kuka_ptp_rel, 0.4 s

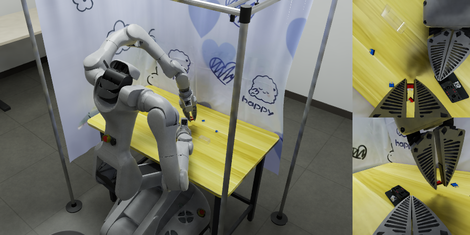R joints -89 -24 -25 -118 15 -21 10, 467 67 20, 68 65 -34, 66 -75 -10, 0. L joints -44 17 135 -105 -31 28 -35, 531 29 53, 26 -5 -96, -68 70 -22, 17. Camera -849 -995 1239, 63 53 -56, 64 -77 0

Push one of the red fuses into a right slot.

L: PTP_REL {A1 1.50, A2 9.30, A3 -2.58, A4 -19.93, A5 -3.21, A6 24.72, A7 19.94}
L: GRIP(12.5)
